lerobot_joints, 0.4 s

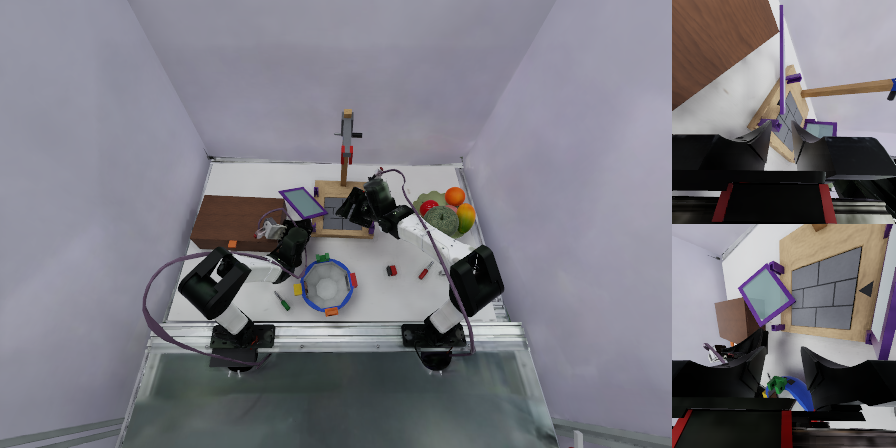R joints 32 93 69 -14 -5 50, 366 -29 172, 61 48 -64, -4 -78 -62, 60. L joints -38 93 30 39 -39 -80, 369 121 98, 94 6 -33, 33 -41 85, 34. Camera -132 25 973, 50 -2 -87, -1 -100 2
{"right_j1.pos": 32.0, "right_j2.pos": 93.1, "right_j3.pos": 68.6, "right_j4.pos": -14.3, "right_j5.pos": -4.7, "right_j6.pos": 49.7, "right_grip.pos": 65, "left_j1.pos": -38.2, "left_j2.pos": 93.1, "left_j3.pos": 30.1, "left_j4.pos": 39.0, "left_j5.pos": -38.7, "left_j6.pos": -79.8, "left_grip.pos": 36}

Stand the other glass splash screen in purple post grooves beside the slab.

{"right_j1.pos": 32.0, "right_j2.pos": 93.1, "right_j3.pos": 68.6, "right_j4.pos": -14.3, "right_j5.pos": -4.7, "right_j6.pos": 49.7, "right_grip.pos": 65, "left_j1.pos": -37.6, "left_j2.pos": 94.6, "left_j3.pos": 29.9, "left_j4.pos": 41.7, "left_j5.pos": -37.3, "left_j6.pos": -80.0, "left_grip.pos": 37}
